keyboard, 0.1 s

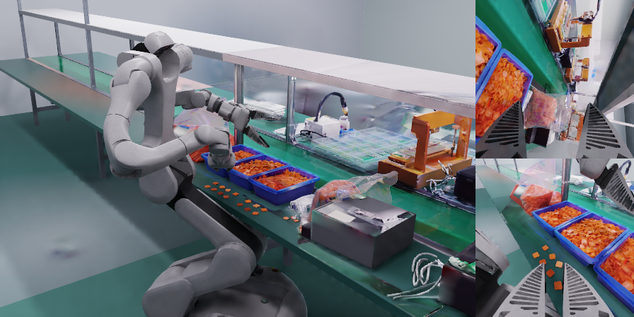R -59 733 1891, 1 61 79, 100 0 -1, 33. L 143 612 1987, 87 34 -35, 33 -94 -11, 119. Camera 869, 0 34 94, 100 0 0

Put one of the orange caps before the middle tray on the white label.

R> f4 w1 x1
